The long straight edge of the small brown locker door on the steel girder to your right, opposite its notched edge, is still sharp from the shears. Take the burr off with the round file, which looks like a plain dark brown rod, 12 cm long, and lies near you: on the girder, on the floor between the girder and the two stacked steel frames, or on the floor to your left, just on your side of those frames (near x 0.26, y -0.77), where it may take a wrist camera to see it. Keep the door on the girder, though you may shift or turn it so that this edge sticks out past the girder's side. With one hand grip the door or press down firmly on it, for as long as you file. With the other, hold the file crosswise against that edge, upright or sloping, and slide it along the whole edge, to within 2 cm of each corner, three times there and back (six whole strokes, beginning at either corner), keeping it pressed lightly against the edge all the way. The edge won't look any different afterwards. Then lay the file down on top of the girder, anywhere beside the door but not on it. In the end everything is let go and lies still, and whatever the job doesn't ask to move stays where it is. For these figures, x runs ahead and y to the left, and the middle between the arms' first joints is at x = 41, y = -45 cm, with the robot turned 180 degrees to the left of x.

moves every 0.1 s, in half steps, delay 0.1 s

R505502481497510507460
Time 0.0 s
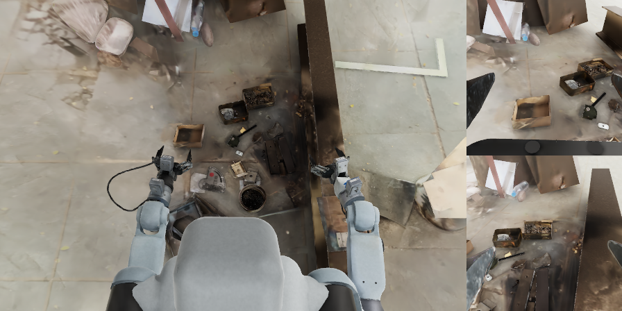C564 R577789395473527593596500527102e587774233 L445787399516525596599499484101e423783237

R510506460494520515460
R511510431490532526460
R516510414487542531470
R517508406483544531482
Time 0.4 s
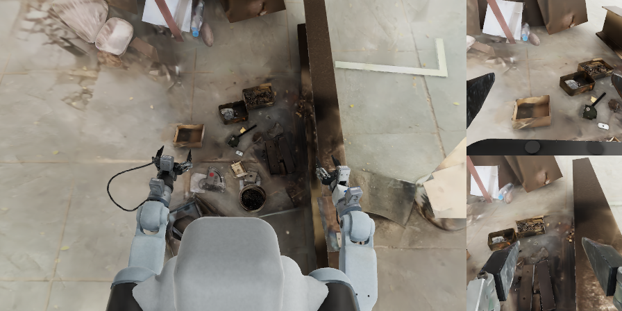C564 R581791386487530595599514509057e578775225 L445787399516525596599499484101e423783237

R517504406483542531491e420480420
R519502406481542530500e438474431
R516508404474538529500
R515504406470536529500
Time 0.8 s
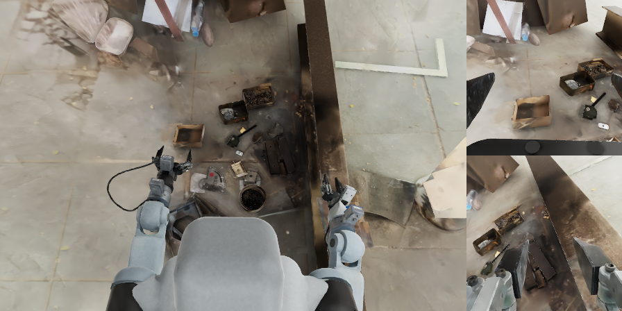C564 R585795364509546588589537472044e561772211 L445787399516525596599499484101e423783237

R519500408470536529500e477482471
R521498409468534528500e559468466
R519506406462528525500
R519504408459524523500
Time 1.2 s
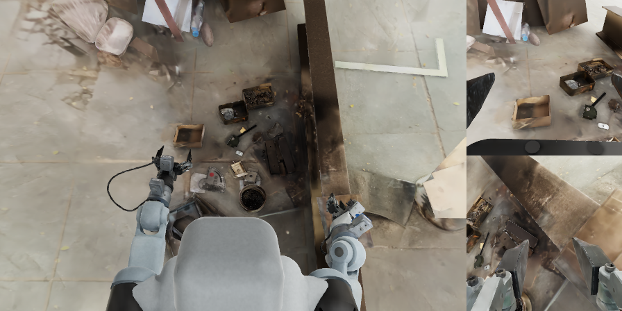C564 R588798347516567573571544444044e559769206 L445787399516525596599499484101e423783237

R522502411460522525500e574494518
R526500415459518523500e600486526
R530502414455514522500
R530504414453512522500
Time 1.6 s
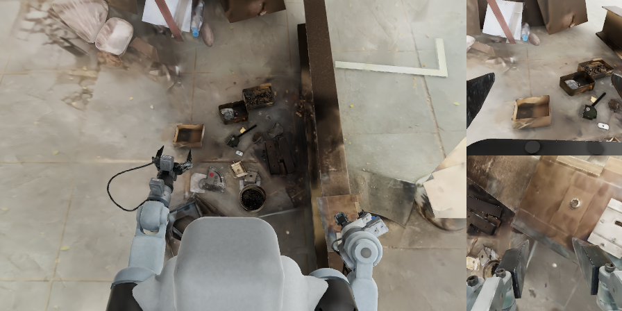C564 R590800326506590542551533421044e582760209 L445787399516525596599499484101e423783237

R535510409451510522500e706318496
R536516403447504521500
R535516405447502523500
R535538405455502520500e567382515
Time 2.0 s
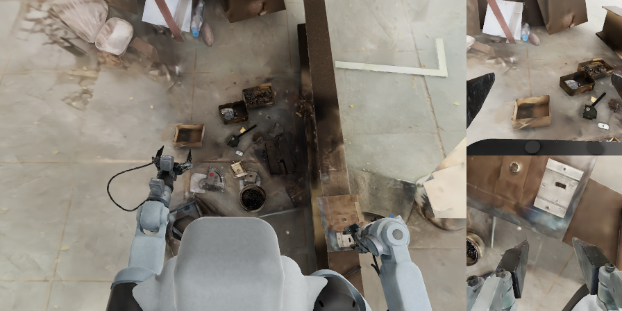C564 R593802310491599513545516412044e610737211 L445787399516525596599499484101e423783237

R536562401460502517500e535416504
R523572419475502510500
R517572444490502504500
R506556461e505462493
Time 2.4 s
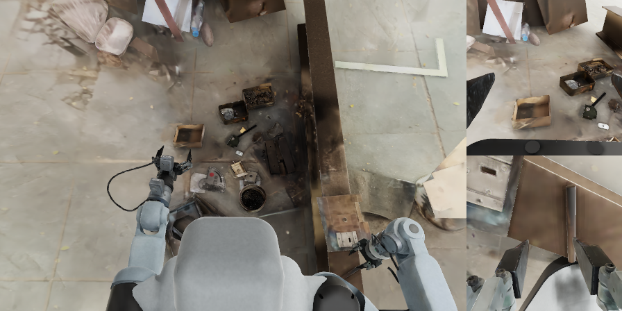C564 R599813295482598493543501410044e618722212 L445787399516525596599499484101e423783237

R503542469e517448503
R506526477
R503518483
R501508494e510484509
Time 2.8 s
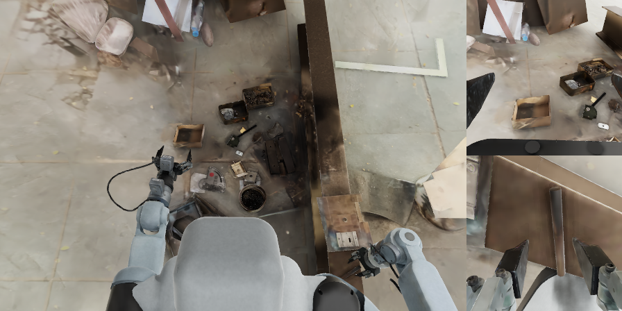C564 R599820290481598492543501410044e619716211 L445787399516525596599499484101e423783237

R501504496e510484509
R504500497
hold
hold
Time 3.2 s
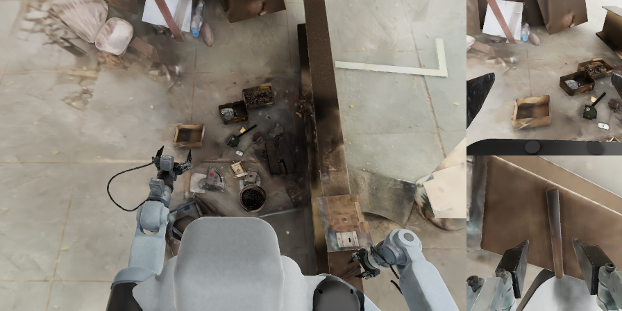C564 R600821290481598492543501410044e620714212 L445787399516525596599499484101e423783237

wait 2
R497506496498498500500
R495512495498496500500
R495514495500494500500
R495512497e510484511
R495510497500496500500e511482514
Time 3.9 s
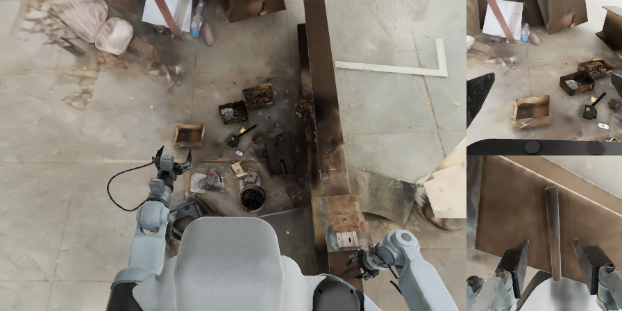C564 R599823289481598491545501411044e620713213 L445787399516525596599499484101e423783237

R497512492498494498500
R495514493500494498500
R495510495
R495508497
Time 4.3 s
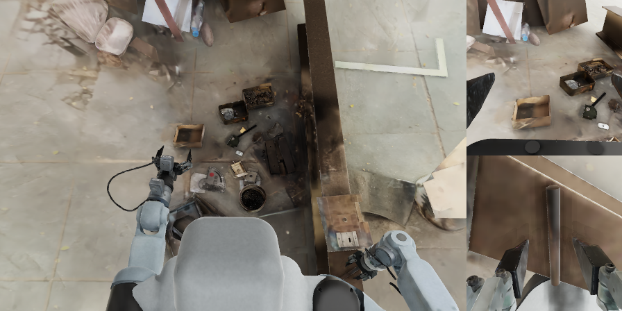C564 R598825288482598490548500412044e622711215 L445787399516525596599499484101e423783237

R498512498
R500512500
R500510502
R501508504
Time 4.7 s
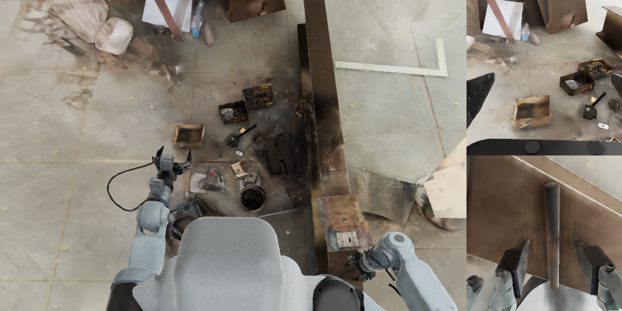C564 R598827288482598490549500413044e622711216 L445787399516525596599499484101e423783237

R500508502
R502508502
R500508502
R501508504
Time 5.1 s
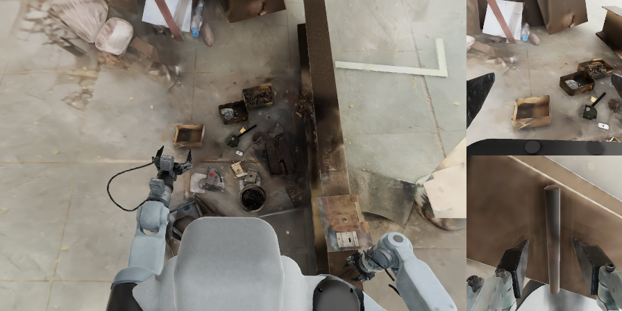C564 R598828288482598490549500413044e623711216 L445787399516525596599499484101e423783237

R500500500
R500500500
hold
hold
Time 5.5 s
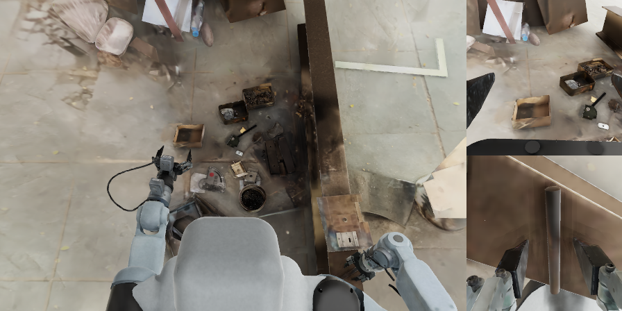C564 R598828288482598490549500413044e623711216 L445787399516525596599499484101e423783237

hold
hold
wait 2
R500500500500500500460 L500500500500500500460
R500500500500500500460 L500500500500500500460
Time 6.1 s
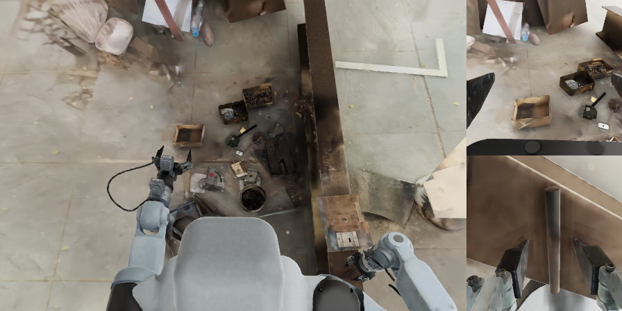C564 R598828288482598490548500413038e623712216 L445787399516525596599499484097e423783237

R500500500500500500468 L500500500500500500460
R500500500500500500488 L500500500500500500460
R500500500500500500489 L500500500500500500460
R500500500500500500489 L500500500500500500460
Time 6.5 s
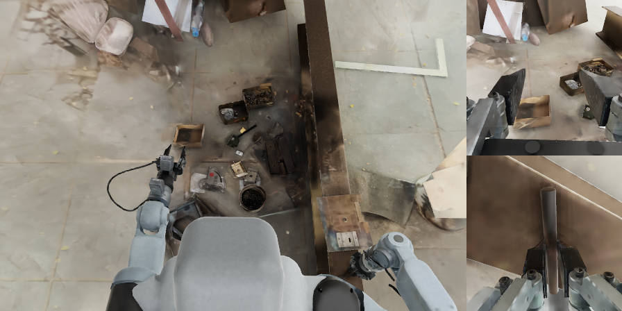C564 R598828288482598490549500413012e623712216 L445787399516525596599499484043e423783237

R500500500500500500489 L500500500500500500465
L500500500500500500478
L500500500500500500492
hold
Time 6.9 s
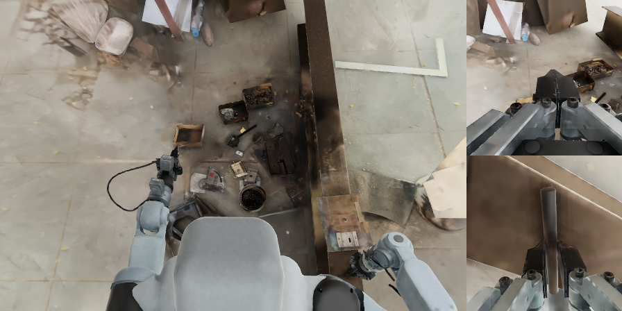C564 R598828288482598490549500413012e622711216 L445787399516525596599499484000e423783237

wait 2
R500486500 L532502495500506500500
R500470500 L561506490500512500500
R501448506502500498490 L607508482500520500500e467494508
R502434510506500497490 L632512478500524500500e460494515
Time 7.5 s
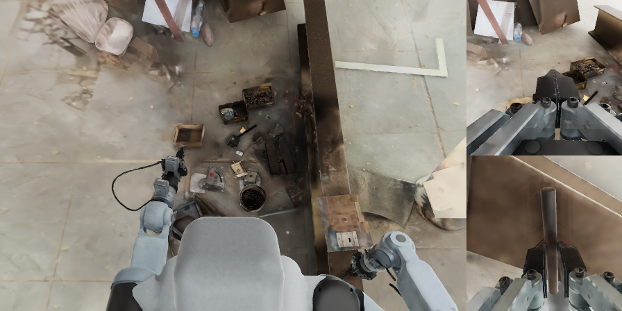C564 R598823287483598489548499412012e621711213 L455788397522525594597499477000e422783238

R509438543522504484490 L648512473500530502500
R520448572536508470490e471498458 L645512472500530500500
R514456585543506466490e474502464 L639512469500528500500
R512462581543502466490 L638514467498526500500e491504534
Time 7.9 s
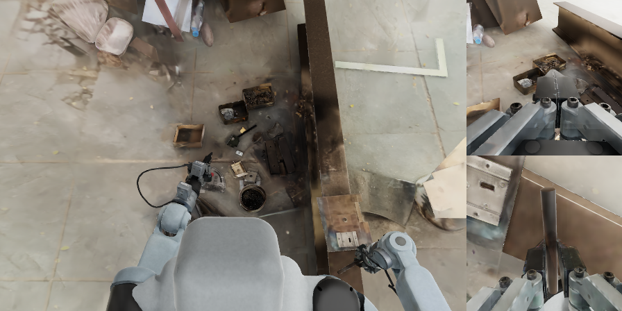C564 R603812300501599511545509411012e616712206 L483790391540525588591500458000e418783242

R509468580541498469490 L642514462498528500500e489504540
R508468584541496469490 L639516459500528502500
R510468584541492469490 L636520455500528502500
R508470582539488469490 L638520453500528500500
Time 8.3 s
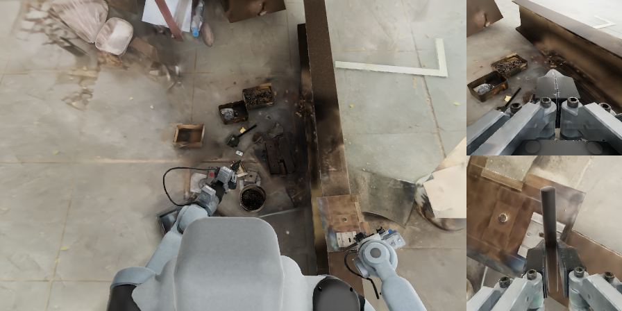C564 R607806314522590537550522416012e613713203 L507793384554526580583500444000e418784248

R509476580537484469490 L636520451500528500500e508508549
R510482582537480469490e509520517 L635522449498528500500e507506556
R515498579536478470490e514526524 L631524446500530500500
R517510578532476470490 L630526442500530500500
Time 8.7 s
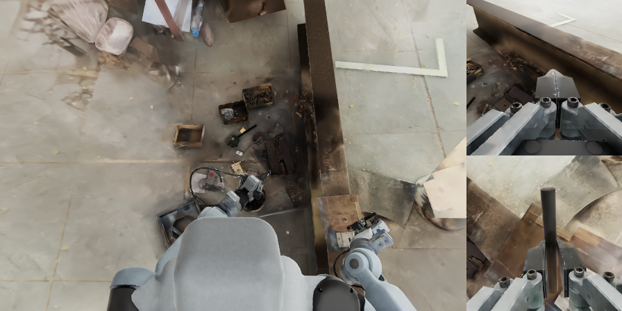C564 R610799332535568564566530431012e615715205 L534797374568526568570500429000e421785256

R521520578527472469490 L628530438500530502500
R523522579527468467490 L627530436500530502500e528504558
R525524579525466467490 L623532435498528500500e527502562
R527524579523464468490e513540544 L620534431500530502500
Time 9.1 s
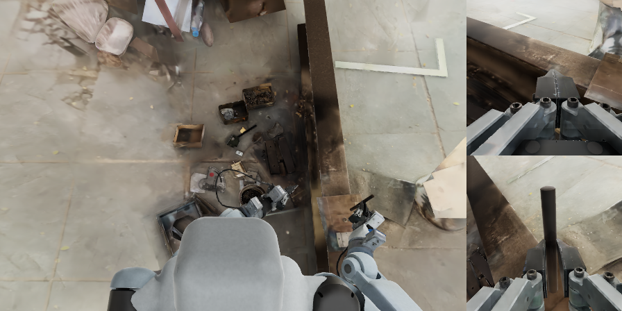C564 R613801348531545584585526454012e620720214 L559803362581527552554500416000e427787265

R529520578519462468490e509540541 L620536427500530502500
R531518578517460469490 L617540426500530502500
R529512566514466473490 L615542422498530502500e551492560
R527510554511474478490e501536530 L610544421498532502500e552488568
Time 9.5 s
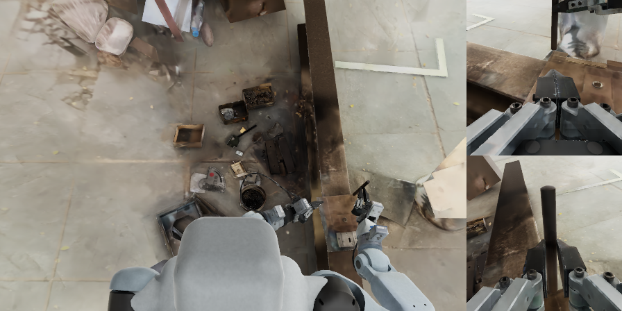C564 R616804363513527595598511483012e622727223 L583809347590527534536500407000e437787275

R519508539508480485490e492536515 L590540434500528502500
R517504530506486489490 L572534445500522502500
R511502518505492491490 L551528463500514502500
R506500513503494495490 L538520473502510502500
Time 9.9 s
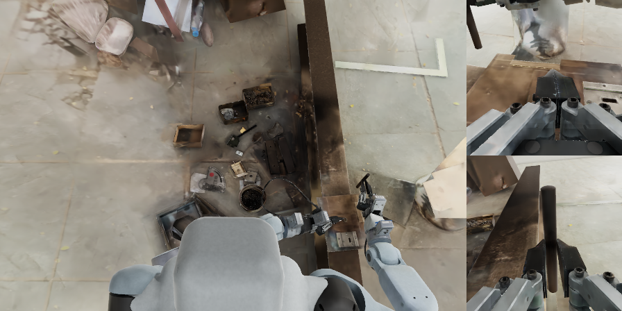C564 R619806370503522598600502497012e622732227 L600815334594527518519498402000e445784286

R503498508 L523514482503508504500
R505496505e488518490 L514510486505508503500
R503496504e488516488 L507502495
R505494503 L504502497e501490520
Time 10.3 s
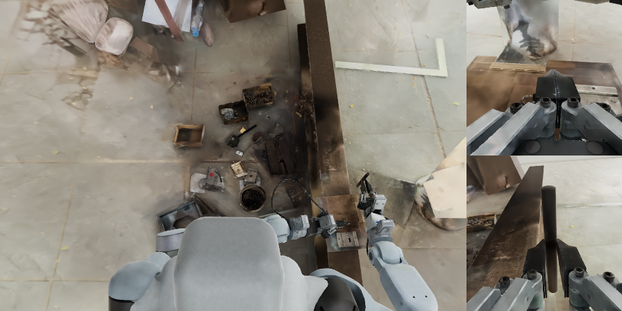C564 R619807371501522598600501499012e621734227 L605818330595528514515499401000e446779300

R503494506
R501494504
R500496502
hold
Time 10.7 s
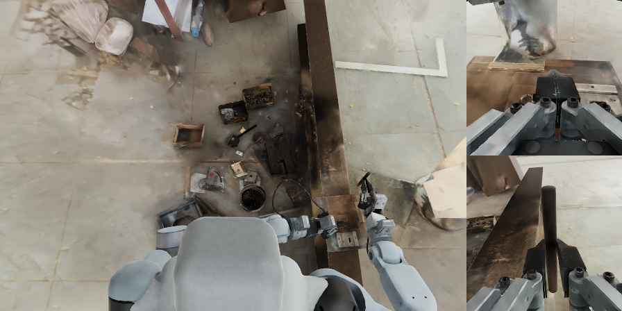C564 R620806372501521598600501499012e621735227 L605818330595528514514500401000e446778302

hold
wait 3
R495506495 L495512497499502504500
R490512491498500498490 L489522496497504509500
R490526488 L485530494498504512500
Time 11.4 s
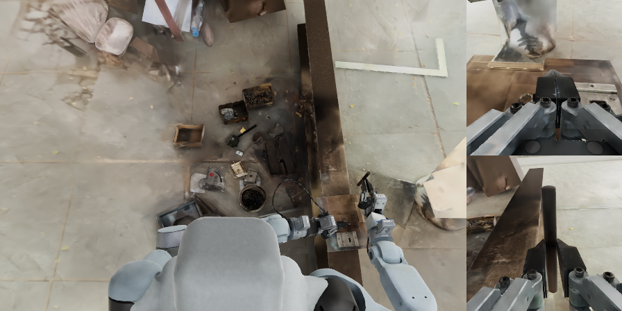C564 R619806371501521598600500499012e620736226 L605819329594530512513500401000e446777302

R490534488 L481534497498502512500
R494544491e472544489 L483530495500500510500
R495546495e466552489 L485526496500500510500
R499544494 L488520498499500508500
